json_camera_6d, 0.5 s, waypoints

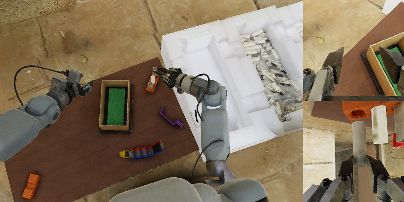R 23 -133 1281, -74 -37 57, -58 78 -25, 19. L -259 -90 1177, 28 -40 87, 92 38 -13, 52. Camera 1447, 0 -30 -95
{"right": {"position": [0.023, -0.133, 1.281], "rotation": [0.346, 0.511, 0.786, -0.580, 0.776, -0.249], "gripper": 0.019}, "left": {"position": [-0.259, -0.090, 1.177], "rotation": [0.276, -0.834, -0.478, 0.918, 0.376, -0.125], "gripper": 0.052}}

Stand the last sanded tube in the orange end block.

{"right": {"position": [0.027, -0.131, 1.289], "rotation": [0.346, 0.513, 0.786, -0.582, 0.774, -0.249], "gripper": 0.000}, "left": {"position": [-0.260, -0.090, 1.177], "rotation": [0.276, -0.834, -0.479, 0.918, 0.376, -0.126], "gripper": 0.052}}
